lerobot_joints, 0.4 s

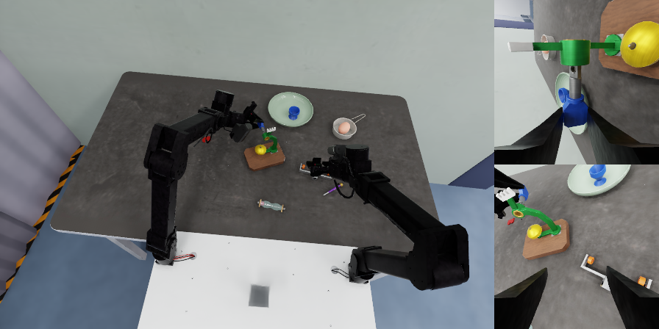R joints 16 69 38 -9 -18 13, 323 -168 117, 60 48 -64, 29 -88 -38, 70. L joints -16 116 85 -9 40 122, 482 44 118, 35 -78 -52, -19 48 -85, 26. Camera -181 40 911, 52 3 -86, 9 -100 1
{"right_j1.pos": 15.6, "right_j2.pos": 69.1, "right_j3.pos": 38.2, "right_j4.pos": -9.0, "right_j5.pos": -18.0, "right_j6.pos": 12.7, "right_grip.pos": 80, "left_j1.pos": -15.9, "left_j2.pos": 116.1, "left_j3.pos": 85.2, "left_j4.pos": -8.6, "left_j5.pos": 40.0, "left_j6.pos": 122.1, "left_grip.pos": 30}

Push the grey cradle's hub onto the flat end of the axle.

{"right_j1.pos": 15.6, "right_j2.pos": 69.1, "right_j3.pos": 38.2, "right_j4.pos": -9.0, "right_j5.pos": -18.0, "right_j6.pos": 12.7, "right_grip.pos": 80, "left_j1.pos": -17.0, "left_j2.pos": 114.2, "left_j3.pos": 82.6, "left_j4.pos": -7.8, "left_j5.pos": 38.4, "left_j6.pos": 121.6, "left_grip.pos": 7}
